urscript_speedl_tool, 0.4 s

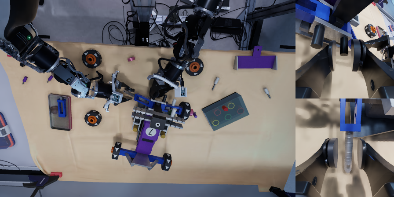R -84 632 -209, 81 50 -31, -30 -11 -95, 30. L 15 587 -196, -45 26 -85, -75 -64 20, 22. Camera 679, -2 94 -34, 100 2 0

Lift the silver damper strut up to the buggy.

speedl(in_tool([-0.051, 0.005, -0.154, -0.34, -0.16, 0.40]), a=5) # right
rq_move(170) # right
speedl(in_tool([-0.043, 0.048, -0.119, -0.22, -0.17, 0.31]), a=5) # left
rq_move(179) # left
